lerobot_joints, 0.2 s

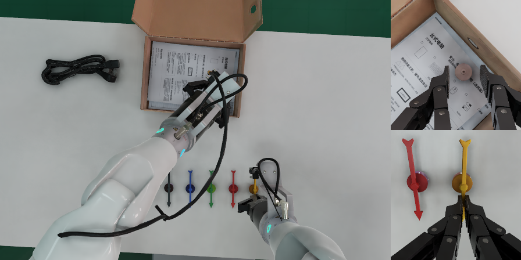R joints -60 78 62 77 -75 -67 150, 357 -113 30, -6 -1 -100, 0 -100 0, 3. L joints 72 -83 -71 -42 70 39 -74, 631 -19 60, 40 -39 -83, -70 -71 0, 35. Camera 589 40 835, -7 0 -100, 2 -100 0
{"right_j1.pos": -60.3, "right_j2.pos": 78.2, "right_j3.pos": 62.2, "right_j4.pos": 77.2, "right_j5.pos": -74.5, "right_j6.pos": -67.3, "right_j7.pos": 150.1, "right_grip.pos": 3, "left_j1.pos": 72.1, "left_j2.pos": -83.0, "left_j3.pos": -71.0, "left_j4.pos": -41.8, "left_j5.pos": 69.7, "left_j6.pos": 39.1, "left_j7.pos": -73.7, "left_grip.pos": 36}

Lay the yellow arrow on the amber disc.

{"right_j1.pos": -60.5, "right_j2.pos": 78.2, "right_j3.pos": 62.1, "right_j4.pos": 77.3, "right_j5.pos": -74.8, "right_j6.pos": -67.0, "right_j7.pos": 150.3, "right_grip.pos": 0, "left_j1.pos": 72.1, "left_j2.pos": -83.0, "left_j3.pos": -71.0, "left_j4.pos": -41.8, "left_j5.pos": 69.7, "left_j6.pos": 39.1, "left_j7.pos": -73.7, "left_grip.pos": 37}
